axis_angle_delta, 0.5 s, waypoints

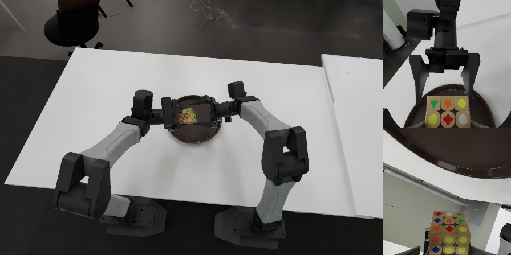R 374 30 172, -3 91 -42, -90 -21 -39, 74. L 371 67 147, 33 -89 -30, -91 -21 -37, 52. Camera -22 20 820, 46 2 -89, 8 -100 2

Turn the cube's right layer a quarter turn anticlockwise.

right position: 0.1 0.0 -0.6; rotation: -0.04 1.00 -0.03 0.5; gripper: 1.2
left position: 0.2 0.1 0.0; rotation: 0.41 -0.35 0.84 0.6; gripper: 1.2
